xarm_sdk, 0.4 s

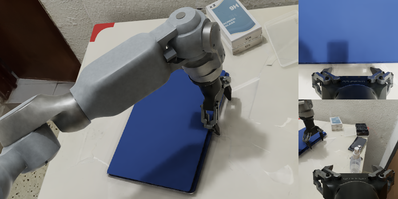R 308 -331 163, 79 23 -56, 29 -96 2, 102. L 519 -44 7, -2 -9 -100, 98 -17 0, 102. Camera 2 -204 862, 52 34 -78, 19 -94 -28
right.set_servo_cartesian([308.5, -331.5, 162.8, 178.0, -55.6, 18.5])
right.set_gripper_position(850)
left.set_servo_cartesian([519.1, -43.9, 7.1, 180.0, 5.5, 80.0])
left.set_gripper_position(850)

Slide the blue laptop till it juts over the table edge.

left.set_servo_cartesian([525.7, -11.4, 8.2, 179.6, 5.4, 81.8])
